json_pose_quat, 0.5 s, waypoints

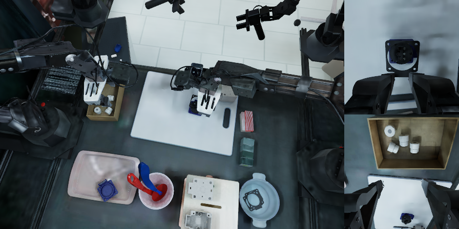R -124 -270 114, -1 20 -98, -100 -6 0, 61. L -158 48 67, -3 -6 -100, -99 13 2, 20. Camera 153 -24 769, -34 -5 -94, -15 99 0
{"right": {"position": [-0.124, -0.270, 0.114], "rotation": [0.071, -0.725, 0.681, 0.073], "gripper": 0.061}, "left": {"position": [-0.158, 0.048, 0.067], "rotation": [0.030, 0.659, -0.751, 0.013], "gripper": 0.020}}

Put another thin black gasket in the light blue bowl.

{"right": {"position": [-0.143, -0.138, 0.111], "rotation": [0.083, -0.714, 0.689, 0.093]}, "left": {"position": [-0.108, 0.146, 0.112], "rotation": [0.036, 0.656, -0.754, 0.020], "gripper": 0.006}}
